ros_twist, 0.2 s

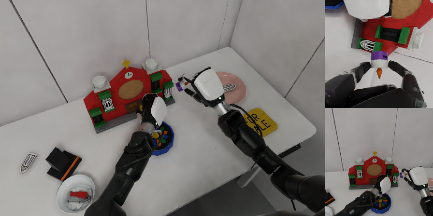R 563 -192 167, 79 21 -58, 53 24 81, 34, tips -9 122 177, -7 178 178, -9 118 108, -35 125 113, -59 129 105. L 617 -42 48, 82 27 -51, 32 -95 0, 30, tips 8 123 181, 8 176 179, 12 122 112, 39 125 116, 64 129 106. Camera 92 140 789, 53 -28 -80, -46 -89 0

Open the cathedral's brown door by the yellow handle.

right_twist: {linear: {x: 0.000, y: 0.000, z: 0.000}, angular: {x: 0.00, y: 0.00, z: 0.00}}
right_gripper: {position: 0.013}
right_thumb: {thumb_x: 0.000, thumb_y: 0.000, thumb_z: 0.000}
right_index: {index_x: 0.000, index_y: 0.000, index_z: 0.000}
right_middle: {middle_x: 0.000, middle_y: 0.000, middle_z: 0.000}
right_ring: {ring_x: 0.000, ring_y: 0.000, ring_z: 0.000}
right_little: {little_x: 0.000, little_y: 0.000, little_z: 0.000}
left_twist: {linear: {x: 0.021, y: -0.001, z: -0.010}, angular: {x: 0.01, y: 0.00, z: 0.01}}
left_gripper: {position: 0.036}
left_thumb: {thumb_x: 0.000, thumb_y: 0.000, thumb_z: 0.000}
left_index: {index_x: 0.000, index_y: 0.000, index_z: 0.000}
left_middle: {middle_x: 0.000, middle_y: 0.000, middle_z: 0.000}
left_ring: {ring_x: 0.000, ring_y: 0.000, ring_z: 0.000}
left_little: {little_x: 0.000, little_y: 0.000, little_z: 0.000}
